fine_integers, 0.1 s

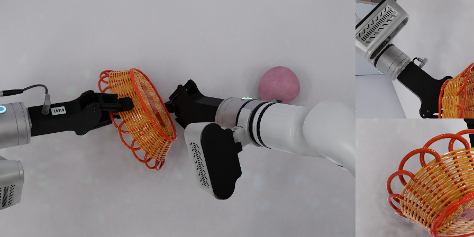R 428 61 37, 35 64 -68, 66 34 67, 0. L 384 123 109, 42 -83 -36, -16 32 -93, 15. Camera 105 10 781, 38 5 -93, 12 -99 0
42758,6113,3714,12836,25478,12377,0,38440,12273,10930,-5438,23330,-15973,1510

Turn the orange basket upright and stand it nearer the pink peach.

42863,6023,3060,13009,25192,12447,0,39252,10677,11405,-5522,23398,-15961,0
